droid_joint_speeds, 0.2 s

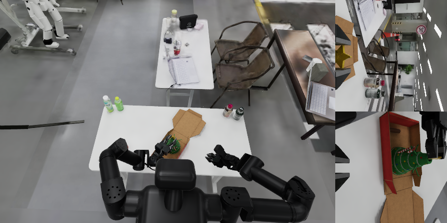R joints -63 -91 99 -128 -56 15 11, 343 -245 157, 41 58 -71, 82 -58 0, 15. L joints -70 24 -141 -86 62 -57 51, 464 -6 168, 81 -59 -2, -59 -81 1, 36. Camera -103 28 1376, 55 1 -84, 3 -100 1

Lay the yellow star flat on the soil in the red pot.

[0.00, 0.00, 0.00, 0.00, 0.00, 0.00, 0.00, 0.85, 0.00, 0.00, 0.01, 0.00, 0.00, -0.01, 0.00, 0.75]
